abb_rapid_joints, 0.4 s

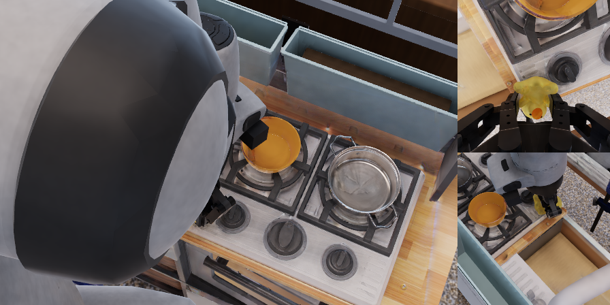R joints 24 -4 -21 -172 -5 159 -14, 259 19 24, -18 -1 -98, -40 -91 8, 37. Camera -10 -157 859, 39 18 -90, 41 -91 0
MoveAbsJ [23.6,-3.7,-21.0,-172.4,-4.6,158.9,-13.8], vmax, fine, tool0;
g_MoveTo 37.1;

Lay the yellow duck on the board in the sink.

MoveAbsJ [21.0,-15.1,-20.4,-173.2,-11.2,148.4,-9.3], vmax, fine, tool0;
g_MoveTo 0.0;
